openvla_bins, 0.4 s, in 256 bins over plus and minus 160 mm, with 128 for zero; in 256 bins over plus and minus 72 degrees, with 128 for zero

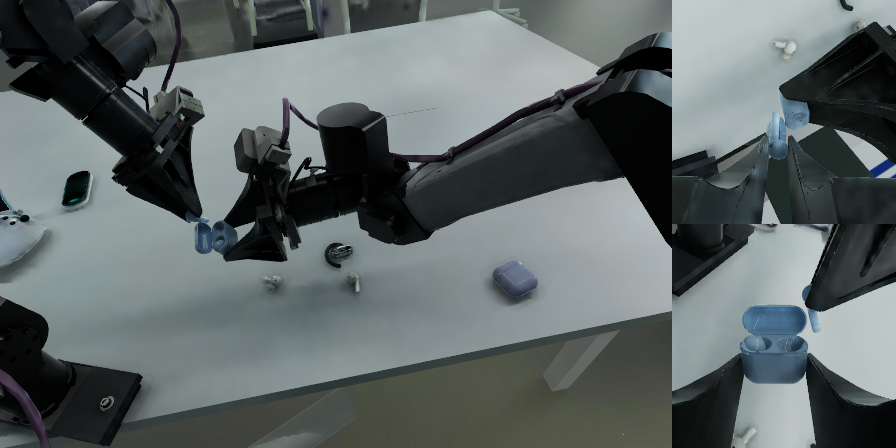R -138 18 468, -97 25 -4, -24 -82 52, 45. L -184 -21 458, 56 61 56, 83 -37 -42, 14. Camera 427, -10 -71 -70

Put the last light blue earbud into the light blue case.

128 128 128 128 128 128 83 134 140 114 101 115 133 25
